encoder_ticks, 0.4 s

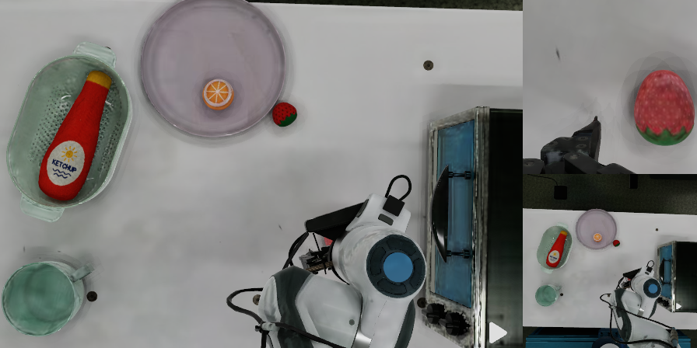R joints -25 23 6 -145 -3 166 -35, 421 -131 25, 0 2 -100, 33 -94 -2, 83. Camera 503 21 1061, 4 -2 -100, 2 -100 2
1768,2313,2116,404,2016,3931,1650,83

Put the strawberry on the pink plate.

1791,2339,2094,428,1999,3936,1665,79
